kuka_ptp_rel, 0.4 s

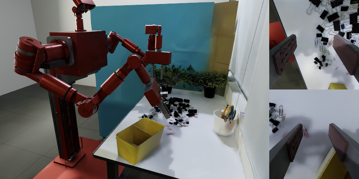R joints 152 -100 -105 -75 6 104 10, 551 -146 137, 52 11 -85, 19 -98 -1, 39. L joints -149 -94 134 -97 -53 134 -150, 415 220 210, 0 -1 -100, 98 -21 0, 54. Camera 667 -928 544, -32 88 -34, 94 34 0

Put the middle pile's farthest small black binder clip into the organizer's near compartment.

R: PTP_REL {A1 -2.30, A2 -4.68, A3 -9.27, A4 13.90, A5 -2.22, A6 -27.98, A7 11.29}
R: GRIP(33.4)
L: GRIP(53.2)
